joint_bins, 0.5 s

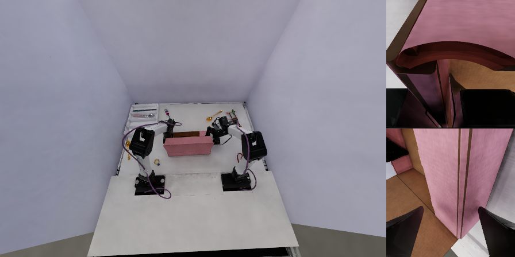R joints 12 98 56 -31 -43 22, 267 -119 82, 7 71 -70, -2 -70 -71, 86. L joints -22 110 68 -52 0 -23, 261 187 18, -5 2 -100, 2 -100 -2, 8. Camera -167 16 957, 54 -3 -84, -3 -100 1

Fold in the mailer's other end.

141 137 149 99 166 126 138 128 128 128 127 128 128 0
